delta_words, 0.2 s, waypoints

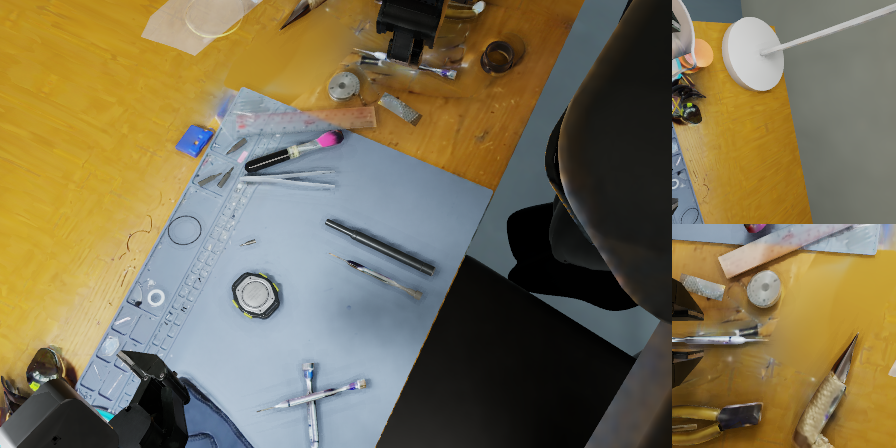R 76 912 475, 0 100 0, 32 0 95, 22. L -198 735 87, -60 60 53, 67 2 74, 107. Camera 962, 0 95 30, 100 0 0

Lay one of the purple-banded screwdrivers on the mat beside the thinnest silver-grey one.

R right 1 up 1 away 3 tipaway 0 open 1
